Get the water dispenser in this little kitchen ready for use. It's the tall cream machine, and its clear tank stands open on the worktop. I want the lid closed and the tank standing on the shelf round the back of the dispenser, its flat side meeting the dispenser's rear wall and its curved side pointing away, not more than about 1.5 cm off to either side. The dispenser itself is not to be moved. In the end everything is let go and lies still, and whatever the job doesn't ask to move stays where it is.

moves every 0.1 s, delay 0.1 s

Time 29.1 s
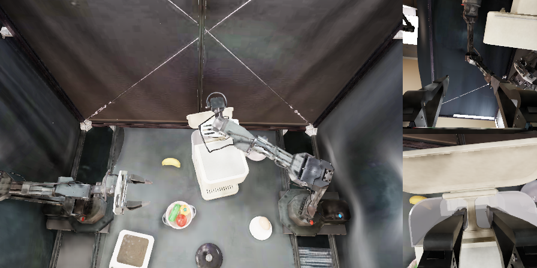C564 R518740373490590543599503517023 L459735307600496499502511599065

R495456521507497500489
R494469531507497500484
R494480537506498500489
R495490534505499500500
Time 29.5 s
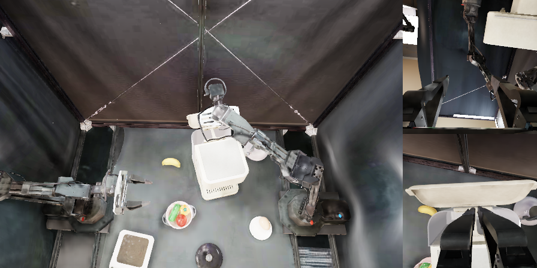C564 R515726381488585550598502521001 L459735307600496499502511599065

R495503533504499500500
R493514532503498500500
R495514525
R498514515
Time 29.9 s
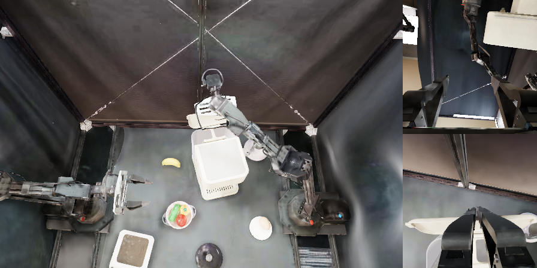C564 R513728393487583555598501521000 L459735307600496499502511599065

R498515507
R500512497497499499500
R504504489495500500500
R506496482496500500500
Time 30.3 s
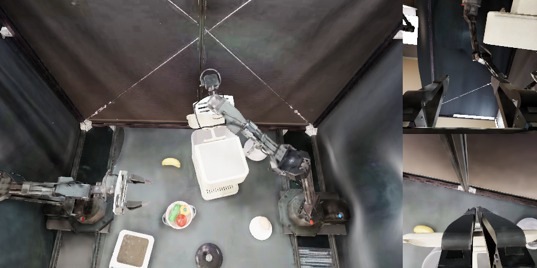C564 R512732395487583554598500522000 L459735307600496499502511599065

R507490478
R507488472
R505488468
R503492474
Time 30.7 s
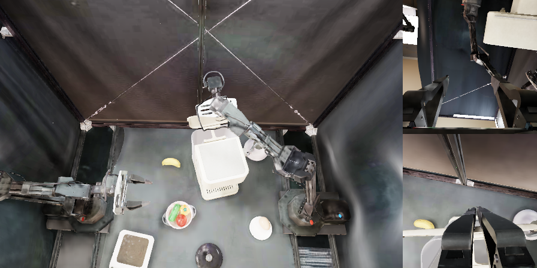C564 R515730390488584552598501520000 L459735307600496499502511599065

R503496477
R504498479
R503497478
R502497482
